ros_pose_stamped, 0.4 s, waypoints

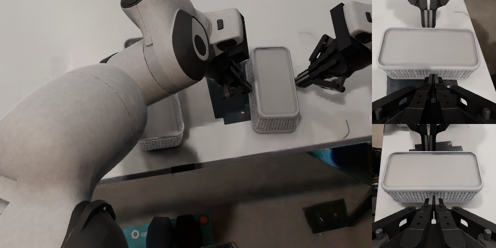R 687 -264 53, 2 61 -79, 100 -3 0, 1. L 679 -139 51, -3 -57 -82, -100 2 2, 1. Camera 170 6 863, 47 -3 -88, -6 -100 0
right_pose: {position: {x: 0.6867, y: -0.2639, z: 0.0533}, orientation: {x: -0.679, y: -0.660, z: -0.229, w: 0.224}}
right_gripper: {position: 0.0015}
left_pose: {position: {x: 0.6794, y: -0.1395, z: 0.0512}, orientation: {x: 0.671, y: -0.679, z: 0.201, w: 0.218}}
left_gripper: {position: 0.0012}

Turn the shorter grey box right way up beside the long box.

right_pose: {position: {x: 0.6817, y: -0.2473, z: 0.0716}, orientation: {x: -0.667, y: -0.663, z: -0.236, w: 0.243}}
right_gripper: {position: 0.0004}
left_pose: {position: {x: 0.6801, y: -0.1646, z: 0.0733}, orientation: {x: 0.662, y: -0.672, z: 0.230, w: 0.241}}
left_gripper: {position: 0.0002}
